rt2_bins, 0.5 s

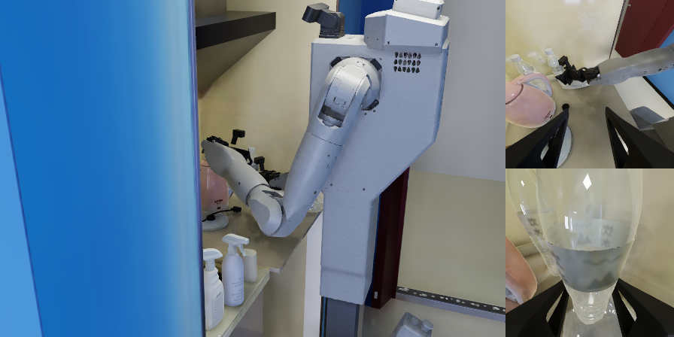R 553 -462 90, 79 -56 -26, -58 -82 0, 59. L 458 -144 292, -22 -84 -49, -97 26 0, 58. Camera -316 1677 984, 35 -87 -34, -93 -38 0

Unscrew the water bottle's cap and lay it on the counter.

0 127 129 136 129 128 128 203 128 128 128 128 128 128 89
